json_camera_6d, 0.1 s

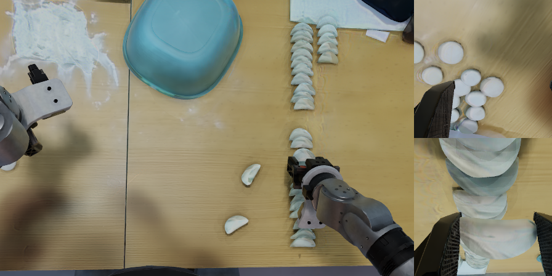R 173 40 845, -11 -34 93, -99 -2 -13, 41. L -279 -9 742, -9 18 98, 51 85 -11, 56. Camera 865, 10 -17 -98
{"right": {"position": [0.173, 0.040, 0.845], "rotation": [-0.063, 0.939, 0.337, -0.992, -0.021, -0.127], "gripper": 0.041}, "left": {"position": [-0.279, -0.009, 0.742], "rotation": [0.857, -0.489, 0.162, 0.509, 0.854, -0.109], "gripper": 0.056}}

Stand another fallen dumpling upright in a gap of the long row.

{"right": {"position": [0.182, 0.037, 0.844], "rotation": [-0.060, 0.935, 0.350, -0.994, -0.025, -0.103], "gripper": 0.038}, "left": {"position": [-0.279, -0.009, 0.742], "rotation": [0.856, -0.490, 0.163, 0.509, 0.854, -0.109], "gripper": 0.057}}
